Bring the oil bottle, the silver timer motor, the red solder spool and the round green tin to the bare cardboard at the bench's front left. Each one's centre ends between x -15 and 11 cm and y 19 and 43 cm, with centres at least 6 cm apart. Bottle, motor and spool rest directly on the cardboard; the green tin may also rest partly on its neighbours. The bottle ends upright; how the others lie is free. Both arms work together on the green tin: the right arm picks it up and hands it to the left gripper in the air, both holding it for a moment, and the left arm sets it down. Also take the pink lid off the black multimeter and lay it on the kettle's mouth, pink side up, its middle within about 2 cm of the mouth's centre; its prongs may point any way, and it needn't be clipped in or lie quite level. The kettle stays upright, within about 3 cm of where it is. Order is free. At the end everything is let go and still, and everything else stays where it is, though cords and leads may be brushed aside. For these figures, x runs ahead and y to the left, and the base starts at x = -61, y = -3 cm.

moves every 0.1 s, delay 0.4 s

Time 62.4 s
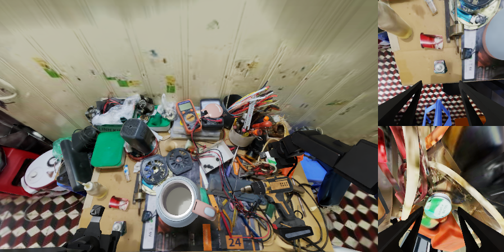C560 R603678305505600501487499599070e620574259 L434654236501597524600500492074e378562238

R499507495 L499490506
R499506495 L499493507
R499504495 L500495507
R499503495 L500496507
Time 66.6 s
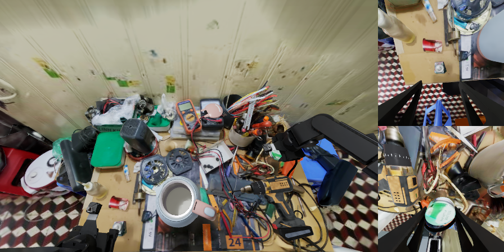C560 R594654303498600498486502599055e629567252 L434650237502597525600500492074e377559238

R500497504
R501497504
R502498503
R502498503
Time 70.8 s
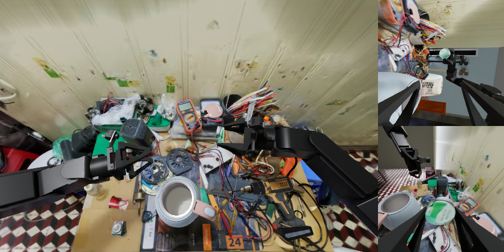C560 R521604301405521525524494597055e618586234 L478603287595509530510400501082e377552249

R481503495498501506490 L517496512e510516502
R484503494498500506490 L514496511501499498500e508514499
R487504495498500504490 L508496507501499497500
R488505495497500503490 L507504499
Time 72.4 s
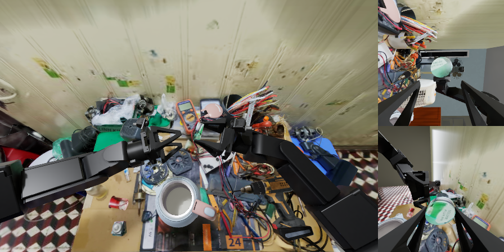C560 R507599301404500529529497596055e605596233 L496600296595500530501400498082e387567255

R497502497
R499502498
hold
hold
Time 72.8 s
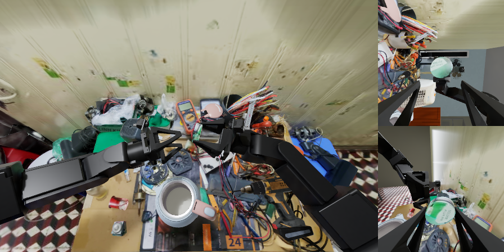C560 R506599301404499528528498596055e604596233 L496601295595500530500400499082e387567254

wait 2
L506500502
L513500504
L518498506
L518496508
L510497507e507510499
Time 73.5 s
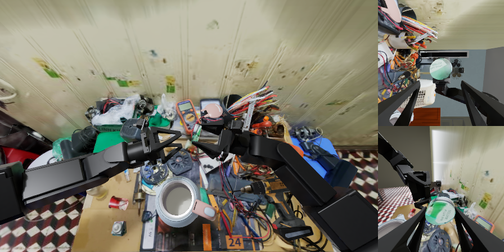C560 R505600300404499528528499596055e604597232 L496601296595501531501400500082e388568254

L509495509e507509498
L508496509
L510500502
L507500502
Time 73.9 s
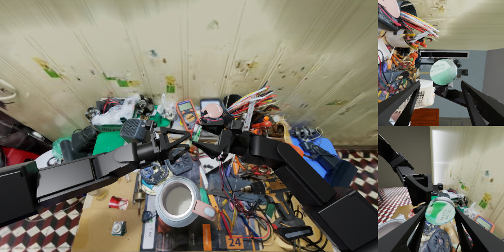C560 R505600300404499528528499596055e604597232 L503602297596501530501400500082e391572256

L506500503e505508496
L507500504e506510495
L507498503
L507500502
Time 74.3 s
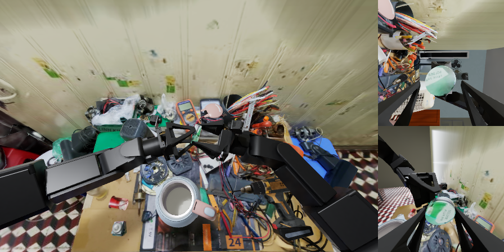C560 R505600300404499528528499596055e604597232 L506601299595500530500400500082e394575256

L503500502
L502499502e502503497
L500499502500500500460e500502497
L500498501500499499460
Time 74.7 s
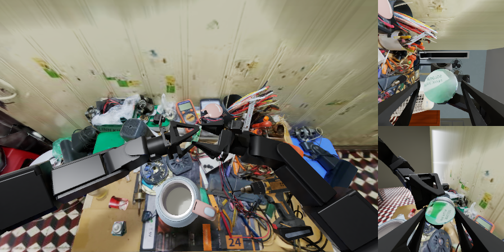C560 R505600300404499528528499596055e604597232 L509601300595500531500400500082e396578255

L500500499500500500460
L500500499500500500460
L500500499500500500460
L500500499500500500460
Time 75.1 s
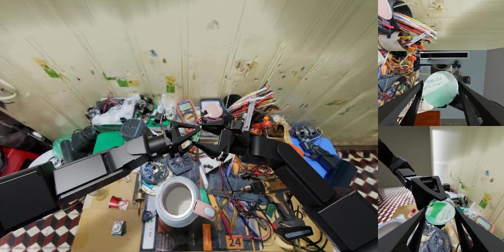C560 R505600300404499528528499596055e604597232 L509601301595500531500400499058e397578255

hold
hold
hold
hold
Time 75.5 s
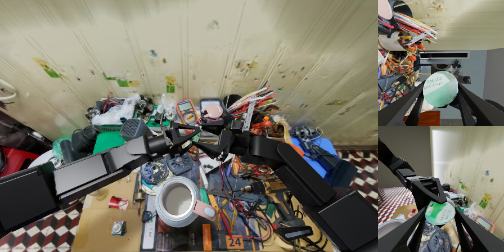C560 R505600300404499528528499596055e604597232 L509601301595500531500400499058e397578254

R500500501500500500525
R500500501500500500525
R500500501500500500522
R500500501500500500505
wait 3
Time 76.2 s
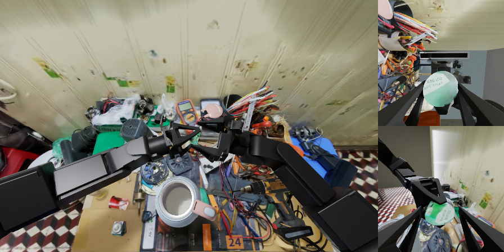C560 R505600300404499528528499596078e604597232 L509601301595500531500400500058e397579254

R511500497 L490499503
R522500493 L481500505
R530504497498506496520 L468502507500499502490
R534507503495511493520 L460503508500498504490
R521500501497508496511 L469503507500498504490e485491482
R512498504497508495500 L471504500500498506490e484491478
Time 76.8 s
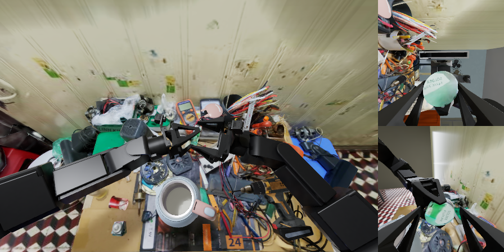C560 R508600299404499529529501596084e606596230 L505600300596499530499400499058e394576253

R510500509494511493500 L470502493501497507490
R507497505496508495500 L473500491502499507490
R504496505497509496500 L472499490502498509490
R504496510495512496500 L474499485502498510490
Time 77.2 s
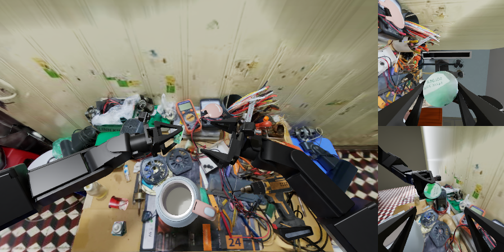C560 R515602301409507540540506591099e608594225 L495602302595505532505400500058e387571249

R501494505497509498500 L478498483501500508490
R502494505497509497500 L476500484502499510490e484478483
R506498510495512495500 L476500482503498511490e485475482
R503495507497509497500 L479498483501498508490
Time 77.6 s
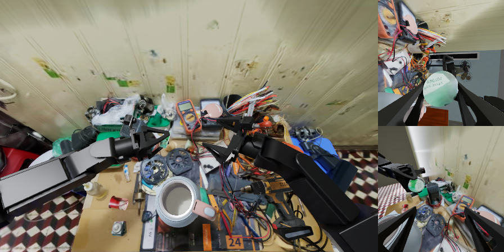C560 R518604306417520552555509583099e607595222 L483604297592517534519402497058e381564243

R501495506497508497500 L477499485501499509490
R505497510495512495500 L476500483502499511490
R503495507496509497500 L479500483501500509490
R501494506497509497500 L478502484501499509490
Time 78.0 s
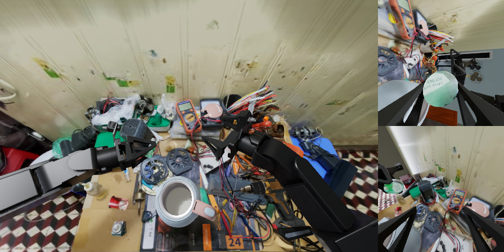C560 R519604309426528561566512574099e602598219 L472606291588531537534406496058e375553237

R507498510495512494500 L478505481502498511490
R502494507497509498500 L481504481500499509490
R502492509498509497500 L480506481499500509490
R507497512495512494500 L479511479501499511490
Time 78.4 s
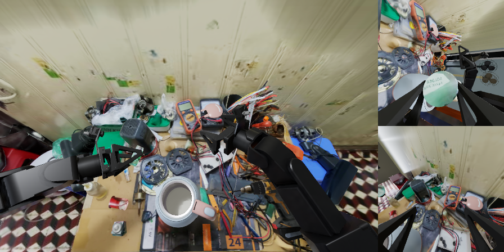C560 R521606313439540568577512563099e596602218 L464608286582541541547412494058e370543234

R501493510497509498500 L481510480499499509490
R500490512498509498500 L481511480498499509490
R506495513496512495500 L480513481501499511490
R500493512497509498500 L482513479499499509490
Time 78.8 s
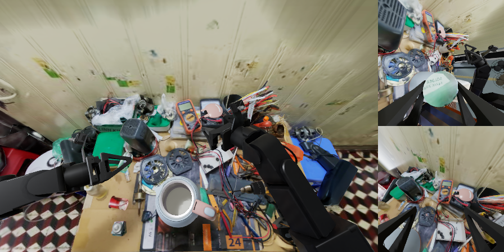C560 R523608315453551572587511548099e588604219 L454611281573552544561421492058e368535232

R499495512497508498500 L482514480499499509490
R504499514495512495500 L480517480501499511490
R501500512496510497500 L482516480499498509490
R497500512496509499500 L483519480498498509490
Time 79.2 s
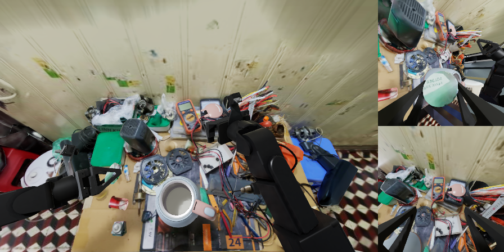C560 R524607319465557574593511536099e579607222 L445616274564562546572431494058e367530231

R504505513494512497500 L479523481500499512490
R500503514496510498500 L482521480499499510490
R499502514496510499500 L482524481499498509490
R503506514494512498500 L481527482501498511490
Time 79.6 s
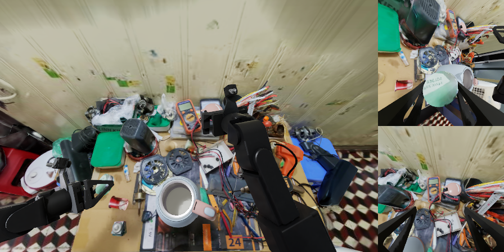C560 R525608323480565574598507520099e570609227 L438622269554568550581442493058e367528231

R501505514495510499500e490498523 L484527481499498509490
R501504515495511499500e492497525 L485527479498498508490
R503506516495511497500 L482529482500498511490
R501508514495511498500 L484529481500498510490
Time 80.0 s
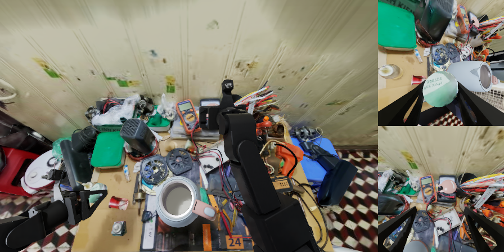C560 R525610328493571570600505504099e562609232 L430630263541575553589456494058e367531230

R497508514495511500500 L486528480500498508490
R499509516495513501500e490494526 L483529480500498510490
R502508515495512500500e497493528 L483528480499499510490
R500507517496509498500 L485528480499499509490
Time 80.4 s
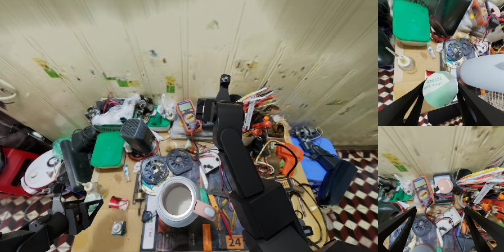C560 R525612333505576565599504488099e556608240 L424640257529579554595468496058e368537228

R502511516495513499500 L482530481500498510490
R498509510496508501500e496493520 L488522485499498506490e505516496
R497504509498505501500e504493520 L492517487499499505490
R508501506500503497500e513496516 L494508494500500503490e502506500
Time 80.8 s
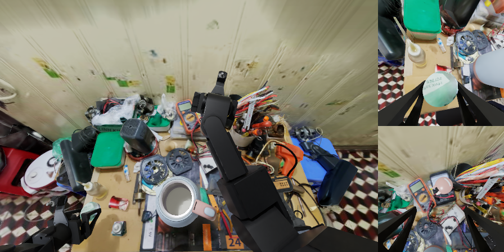C560 R525615338514580558596504472099e550606248 L418650252517581556598481497058e370545226

R511502505500502496500e516496513 L498505498e501504500
R512501504501501496500e519497512 L500502499e501502500
R510507511498507498500 L494514496500499504490
R509505511498507498500e504492518 L494514497501499504490e505512497
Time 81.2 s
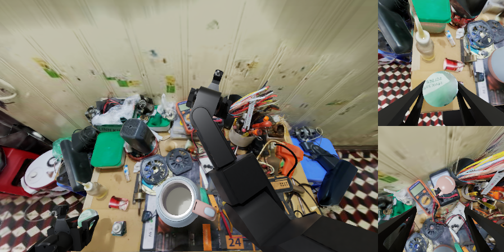C560 R521618340516583553592506462099e548603255 L413656247510582557599489499058e372550225

R504509514496509500500 L492523492501499505490
R502507512497508500500 L491519492500500505490
R502506507497505499500e501492516 L493514491499499504490e504510497
R503512512497507500500e499489519 L495516493499500503490
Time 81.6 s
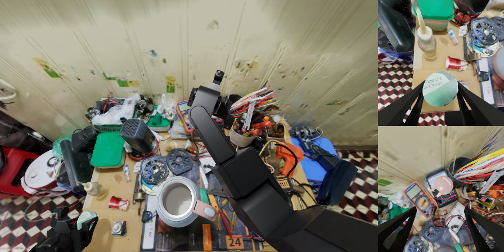C560 R523620343521584549589503455099e550601260 L412660247507581558600492499058e373553224

R507510513499505498500e504490518 L496514494e505510497
R513518517496510498500 L496521493500499503490
R508512511498506499500e500490516 L497513496e506511498
R505511508497506500500 L497515494
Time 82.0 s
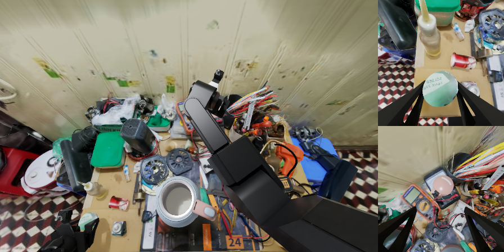C560 R521623346522586545586504449099e548598266 L410665245503581558600497500058e375558223

R508514511500503499500 L497514497
R511521512499503499500 L495518499
R510520509498502499500e502494509 L499517499
R507516507e504494510 L499513502
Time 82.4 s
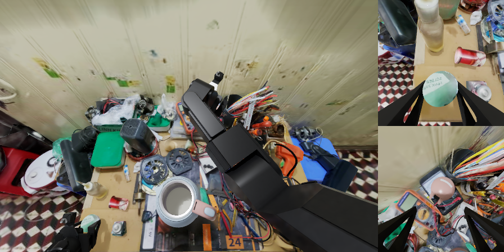C560 R523628350527588540581502442099e547594272 L410670243501581558600498500058e377562221

R512508511501501497500 L498510505
R511505507 L498506506
R511506504 L500507506
R508505505e507496507 L501507506
